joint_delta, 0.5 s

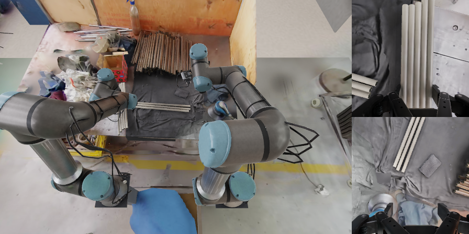R joints 95 -80 106 -124 -98 78, 553 -155 186, 16 -12 -98, 95 29 12, 87. L joints 77 -73 120 -137 -90 -24, 506 328 31, 0 0 -100, -20 98 0, 61. Camera -108 -29 1061, 46 1 -89, 0 -100 -1

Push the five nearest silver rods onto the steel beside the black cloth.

R532698387496567888500 L537540490470500651475
